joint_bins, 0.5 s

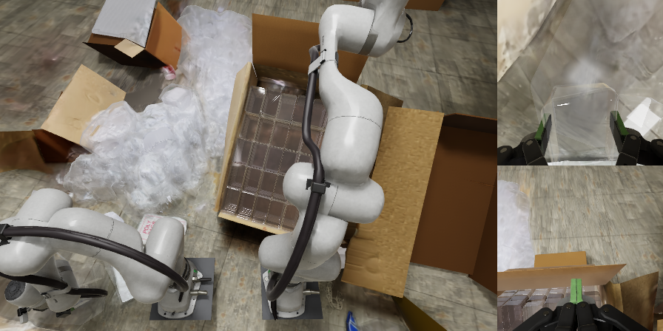R joints -11 -1 -7 -75 2 123 0, 654 -420 919, 73 -19 -66, -27 -96 -2, 0. L joints 81 40 12 -131 -39 170 9, -86 708 96, -2 3 -100, 85 53 0, 73. Camera -196 -41 1380, 54 -2 -84, 0 -100 2

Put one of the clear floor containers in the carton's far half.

128 128 128 128 128 128 128 0 131 129 126 128 131 129 126 126
